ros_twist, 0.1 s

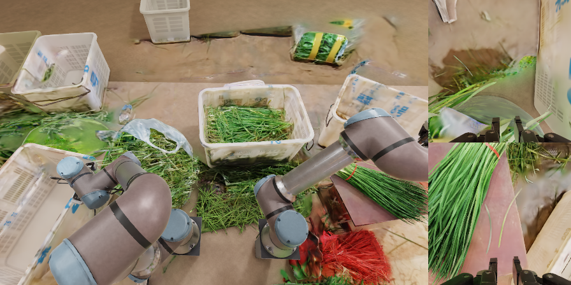R 400 -879 550, 0 0 -100, 100 0 0, 20. L 157 580 473, 7 9 -99, 22 97 10, 19. Camera -174 49 1438, 54 3 -84, 3 -100 -1

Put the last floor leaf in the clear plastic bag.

right_twist: {linear: {x: 0.000, y: 0.000, z: 0.000}, angular: {x: 0.00, y: 0.00, z: 0.00}}
right_gripper: {position: 0.020}
left_twist: {linear: {x: -0.170, y: -0.047, z: 0.009}, angular: {x: -0.18, y: 0.04, z: 1.31}}
left_gripper: {position: 0.020}
